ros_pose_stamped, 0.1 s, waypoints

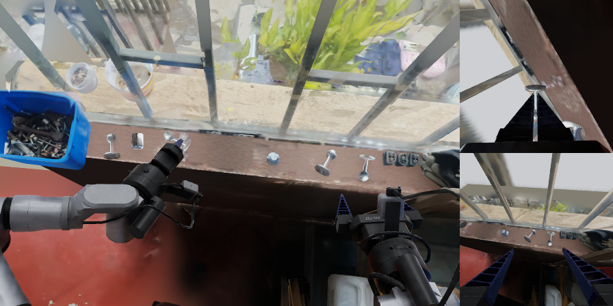R 436 -317 191, 78 21 -59, 28 -96 2, 103. L 497 138 50, 75 -21 -62, -49 45 -75, 9. Camera 240 -55 1071, 25 6 -97, 22 -97 0
right_pose: {position: {x: 0.4356, y: -0.3169, z: 0.1913}, orientation: {x: -0.883, y: -0.129, z: -0.448, w: 0.055}}
right_gripper: {position: 0.1034}
left_pose: {position: {x: 0.4973, y: 0.1379, z: 0.0497}, orientation: {x: -0.428, y: 0.792, z: -0.302, w: 0.313}}
left_gripper: {position: 0.0085}

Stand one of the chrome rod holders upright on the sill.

left_pose: {position: {x: 0.4889, y: 0.1433, z: 0.0492}, orientation: {x: -0.240, y: 0.846, z: -0.264, w: 0.397}}
left_gripper: {position: 0.0000}
